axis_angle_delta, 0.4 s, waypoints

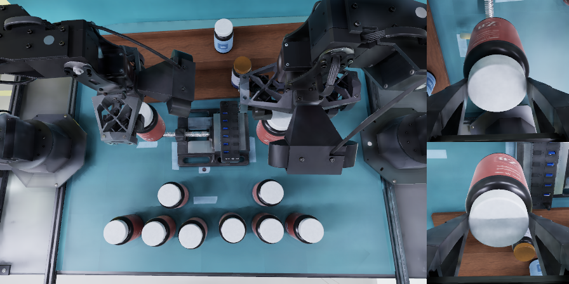R 6 -101 280, 0 -3 -100, 1 100 -3, 49. L 25 157 235, 0 1 -100, -100 3 0, 48. Camera -133 4 676, 22 3 -97, -1 -100 -3

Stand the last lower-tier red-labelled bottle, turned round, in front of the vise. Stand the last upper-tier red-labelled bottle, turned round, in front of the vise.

right position: -8.6 5.3 0.3; rotation: 0.04 0.02 1.00 29.5; gripper: 3.5
left position: -8.2 2.4 -0.5; rotation: 0.01 -0.01 1.00 27.7; gripper: 3.5
